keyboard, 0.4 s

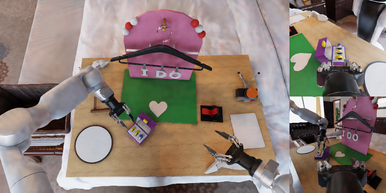R 245 823 183, -68 35 64, 69 0 73, 77. L -95 953 281, 51 70 -49, -70 1 -71, 42. Camera 1077, -2 91 41, 100 2 0

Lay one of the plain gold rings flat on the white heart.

L> d5 f9 s6
